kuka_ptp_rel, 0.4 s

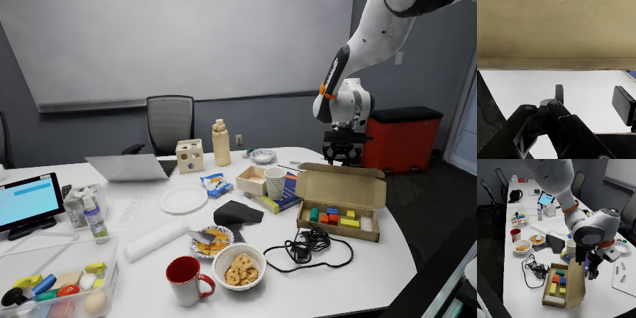R joints 6 31 -25 -123 25 149 17, 523 -204 144, 0 -1 -100, 83 56 -1, 54. Camera 12 591 615, 77 -49 -42, -56 -82 -8

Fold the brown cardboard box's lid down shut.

PTP_REL {A1 2.47, A2 -2.45, A3 0.15, A4 -5.08, A5 0.21, A6 2.90, A7 1.37}
GRIP(53.3)
